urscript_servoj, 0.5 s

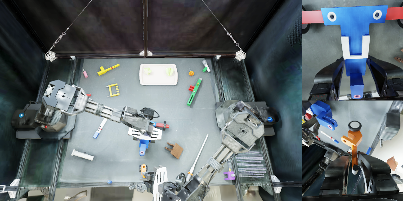R joints 46 36 -18 -47 74 -124, -277 10 120, 44 55 -71, -87 6 -49, 11. L joints -12 32 -5 1 63 -93, -104 8 32, 1 0 -100, -17 -99 0, 44. Camera -319 -5 974, 41 -2 -91, -2 -100 2
servoj([0.7992, 0.6254, -0.3180, -0.8217, 1.2876, -2.1622]) # right
rq_move(210) # right
servoj([-0.2051, 0.5553, -0.0851, 0.0111, 1.0974, -1.6285]) # left
rq_move(72) # left

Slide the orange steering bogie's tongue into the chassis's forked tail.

servoj([0.7759, 0.6654, -0.3273, -0.8250, 1.2836, -2.2400]) # right
rq_move(255) # right
rq_move(255) # left
